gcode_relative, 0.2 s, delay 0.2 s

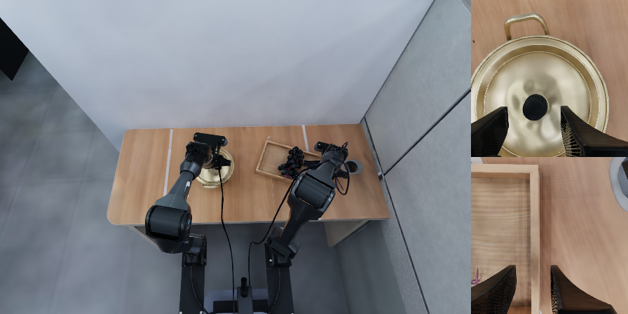R 283 -331 48, 17 -6 -98, -33 -95 0, 32. L 299 99 117, 33 -6 -94, -17 -99 0, 50. Camera -196 -21 1037, 49 3 -87, 1 -100 -2

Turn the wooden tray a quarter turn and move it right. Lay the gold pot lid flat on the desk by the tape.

T1 G91 G1 X1.8 Y-1.2 Z-5.9 A0.0 B0.0 C0.0 S32.2
T2 G91 G1 X2.6 Y-0.7 Z-5.4 A0.0 B0.0 C0.0 S50.4
